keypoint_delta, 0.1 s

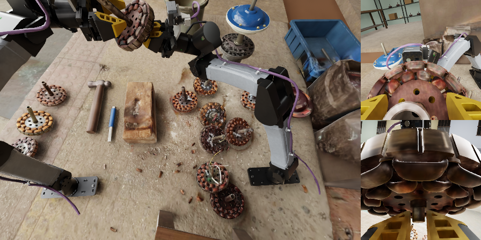R -100 301 426, -90 -38 -19, -15 -15 98, 12. L -139 240 411, 99 5 14, 13 15 -98, 54. Camera 716, 2 89 46, 100 -2 0

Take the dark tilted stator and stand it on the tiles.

R500503500498497512501501489 L501499501500499502502502494
